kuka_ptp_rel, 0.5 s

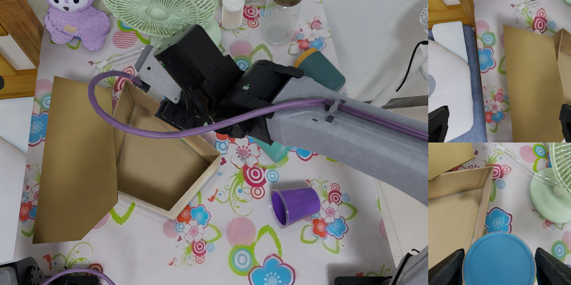R joints 53 104 85 -29 10 -17, 321 68 197, 53 42 -74, 82 -48 31, 57. L joints 12 74 90 -80 6 10, 269 352 308, 45 0 -89, 1 -100 1, 90. Camera 2 6 712, 40 0 -92, 0 -100 0

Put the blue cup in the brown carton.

R: PTP_REL {A1 6.19, A2 10.84, A3 0.19, A4 17.21, A5 8.96, A6 18.31}
R: GRIP(55.2)
